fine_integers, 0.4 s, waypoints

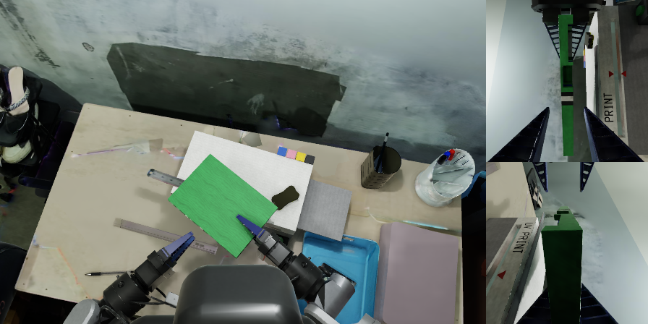R 318 -35 209, 65 76 0, -1 1 100, 19. L 275 84 209, 63 -77 0, -1 0 -100, 47. Camera 76 -23 1221, 36 -2 -93, -2 -100 2
31849,-3507,20946,6585,18132,18034,1856,27494,8364,20882,-6592,18279,-18234,4666

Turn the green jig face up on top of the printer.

31857,-3512,20928,6560,18150,17999,0,31421,3534,20961,-6516,18336,-18339,4510
